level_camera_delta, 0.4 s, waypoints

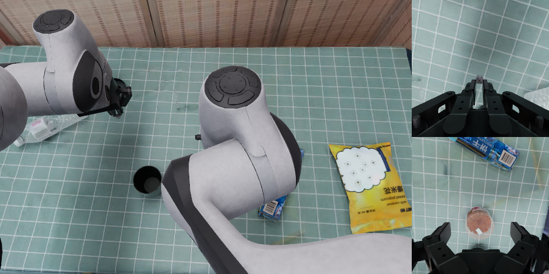R 23 648 194, 0 100 0, 5 0 -100, 85. L -261 727 374, 2 100 -1, -98 2 -21, 10. Camera 850, -2 93 37, 100 3 0

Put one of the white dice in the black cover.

R500500500500500500501 L579498341501499502490
